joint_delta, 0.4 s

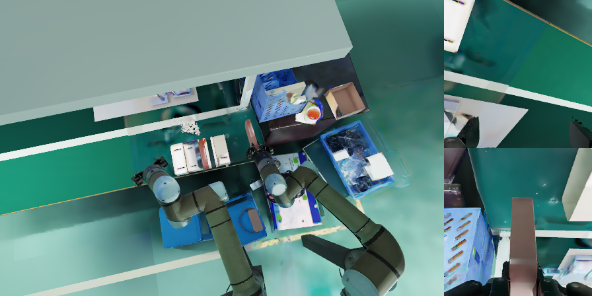R joints 122 -57 74 -149 -111 21, 699 178 284, 72 4 -70, -6 100 -1, 22. L joints 103 -76 77 -126 -71 -8, 652 679 415, 44 45 -78, -51 84 19, 88. Camera 461 381 1378, 22 -3 -97, -16 -99 0

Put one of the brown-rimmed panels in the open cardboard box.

R336303700473628371478
